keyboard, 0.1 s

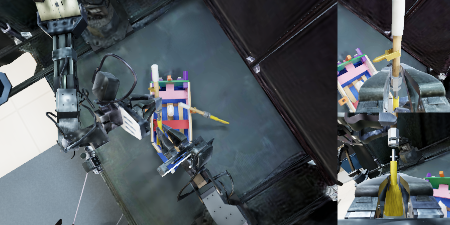R -21 587 10, -59 12 80, 75 45 49, 10. L -33 519 83, 74 45 50, 67 -55 -50, 8. Camera 863, 0 100 9, 100 0 0

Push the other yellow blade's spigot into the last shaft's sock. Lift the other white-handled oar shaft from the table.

R> r1 w1 x10 L> x8
